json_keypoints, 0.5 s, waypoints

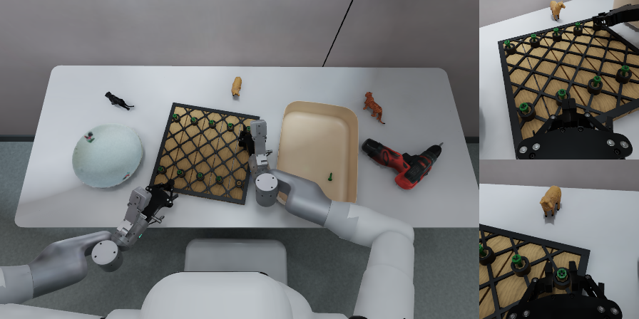R 532 -50 51, 91 16 -39, 17 -98 0, 21. L 341 190 76, 82 -48 -31, -50 -86 0, 0. Camera 138 -9 909, 32 -1 -95, 0 -100 1
{"right": {"points": [423.2, -69.5, 97.7, 528.6, -30.0, 51.3, 535.6, -70.3, 51.2]}, "left": {"points": [242.2, 246.8, 113.3, 335.8, 180.9, 76.0, 345.9, 198.2, 76.1]}}

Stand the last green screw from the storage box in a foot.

{"right": {"points": [412.6, -77.7, 124.2, 514.9, -32.1, 76.9, 525.3, -70.4, 79.1]}, "left": {"points": [242.4, 247.2, 113.3, 336.0, 181.1, 76.1, 346.1, 198.4, 76.1]}}
